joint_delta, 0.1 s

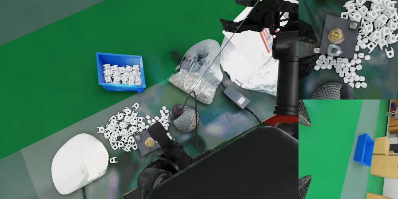R joints -4 -11 -33 -95 20 29 65, 496 -432 237, 76 32 -56, 39 -92 -1, 95. L joints 22 3 -38 -110 55 41 73, 158 -21 67, 22 3 -97, 17 -99 1, 25. Camera 171 38 981, 20 -10 -98, -45 -89 0

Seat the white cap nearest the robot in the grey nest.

L495492496519494493499499
